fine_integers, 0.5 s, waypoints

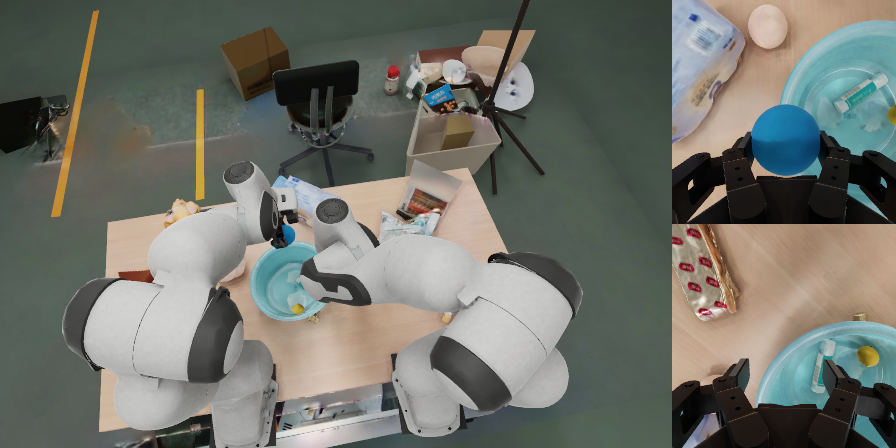R 285 -17 139, 0 1 -100, -73 69 0, 66. L 392 122 159, 2 -16 -99, -100 -8 -1, 53. Camera -123 -5 1179, 46 -3 -89, -7 -100 -1
28456,-1726,13933,-12404,28799,123,6628,39246,12171,15861,22297,-20561,1830,5250

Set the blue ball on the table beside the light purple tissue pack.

27332,6120,13395,-10116,29673,-2,5026,49009,20399,10904,17790,-24126,1526,1209
